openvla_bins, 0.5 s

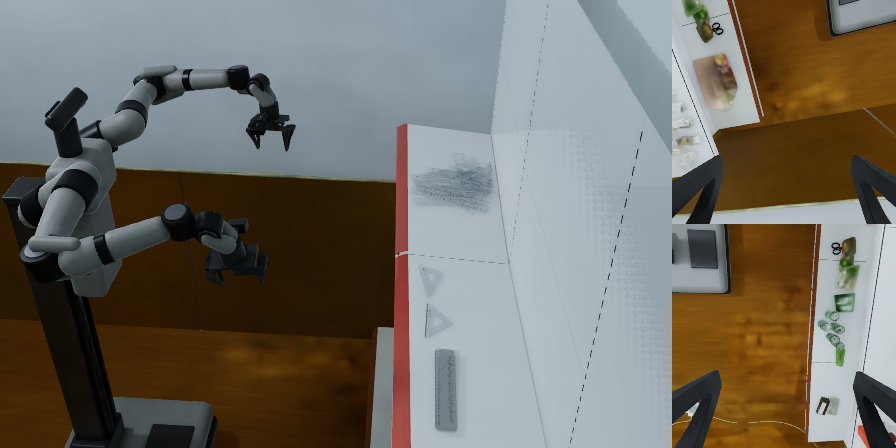R -212 130 1674, 13 66 74, 99 -7 -11, 89. L -191 -233 2213, 4 89 45, -95 -10 28, 89. Base. Camera 1170, 0 -83 -56

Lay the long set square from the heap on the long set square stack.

128 128 128 128 128 128 253 128 128 128 128 128 128 253 148 128 127
